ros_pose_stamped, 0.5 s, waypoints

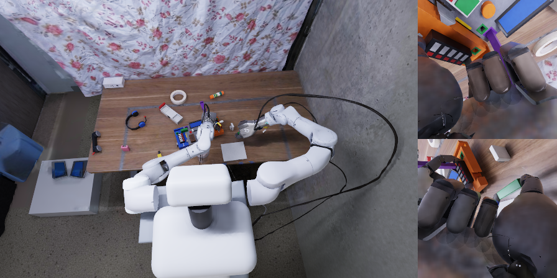R 491 -243 93, 55 19 -82, 23 -97 -7, 45, tips -49 -128 238, -49 -185 243, -20 -140 138, -1 -142 133, 16 -149 128. L 561 -86 69, 0 0 -100, 96 29 0, 63, tips -93 127 214, -95 207 218, -43 152 124, -25 150 119, -8 162 112. Camera -192 -21 1305, 47 -1 -88, -6 -100 -1
right_pose: {position: {x: 0.4911, y: -0.2426, z: 0.0933}, orientation: {x: -0.948, y: -0.099, z: -0.296, w: 0.069}}
right_gripper: {position: 0.0448}
right_thumb: {thumb_x: -0.0486, thumb_y: -0.1284, thumb_z: 0.2380}
right_index: {index_x: -0.0492, index_y: -0.1849, index_z: 0.2425}
right_middle: {middle_x: -0.0196, middle_y: -0.1399, middle_z: 0.1379}
right_ring: {ring_x: -0.0009, ring_y: -0.1417, ring_z: 0.1332}
right_little: {little_x: 0.0162, little_y: -0.1493, little_z: 0.1280}
left_pose: {position: {x: 0.5612, y: -0.0865, z: 0.0690}, orientation: {x: 0.597, y: 0.802, z: 0.000, w: 0.001}}
left_gripper: {position: 0.0633}
left_thumb: {thumb_x: -0.0927, thumb_y: 0.1265, thumb_z: 0.2138}
left_index: {index_x: -0.0951, index_y: 0.2069, index_z: 0.2183}
left_middle: {middle_x: -0.0428, middle_y: 0.1521, middle_z: 0.1242}
left_ring: {ring_x: -0.0251, ring_y: 0.1502, ring_z: 0.1187}
left_little: {little_x: -0.0085, little_y: 0.1617, little_z: 0.1115}

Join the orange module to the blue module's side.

right_pose: {position: {x: 0.4912, y: -0.2426, z: 0.0934}, orientation: {x: -0.948, y: -0.099, z: -0.296, w: 0.069}}
right_gripper: {position: 0.0000}
right_index: {index_x: -0.0493, index_y: -0.1850, index_z: 0.2425}
right_ring: {ring_x: -0.0009, ring_y: -0.1417, ring_z: 0.1331}
left_pose: {position: {x: 0.5317, y: -0.0994, z: 0.1207}, orientation: {x: 0.598, y: 0.802, z: 0.000, w: 0.001}}
left_gripper: {position: 0.0194}
left_little: {little_x: -0.0085, little_y: 0.1618, little_z: 0.1115}
